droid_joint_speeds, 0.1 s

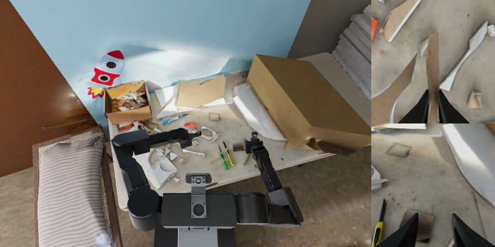R joints -2 41 11 -102 -40 -3 39, 449 -321 108, 79 18 -58, 22 -98 0, 41. L joints 68 -27 -97 91 62 -3 -63, 440 53 90, 17 -16 -97, -95 -30 -12, 11. Camera -110 25 1355, 47 3 -88, 2 -100 -2

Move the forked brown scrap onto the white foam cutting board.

[0.00, 0.00, 0.00, 0.00, 0.00, 0.00, 0.00, 0.58, 0.04, -0.19, -0.03, 0.01, -0.01, -0.08, 0.05, 1.00]
